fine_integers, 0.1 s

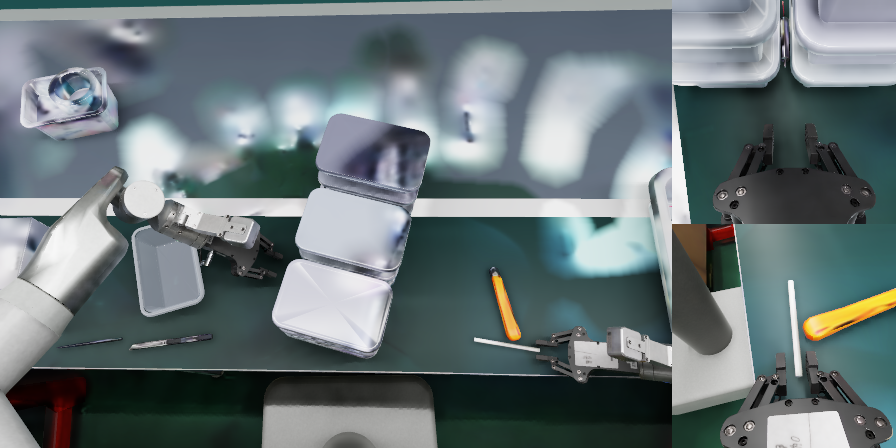R 252 -343 28, 13 85 -51, 99 -15 -1, 18. L 396 150 51, -18 -72 -67, -97 24 0, 29. Camera 172 -8 849, 36 4 -93, 3 -100 -4
25193,-34256,2833,-17291,-14821,-9813,1761,39561,14961,5112,14768,-18859,6597,2895

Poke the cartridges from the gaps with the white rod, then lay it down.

25479,-34130,2332,-17268,-14882,-9809,1736,39560,14964,5109,14771,-18860,6605,2751
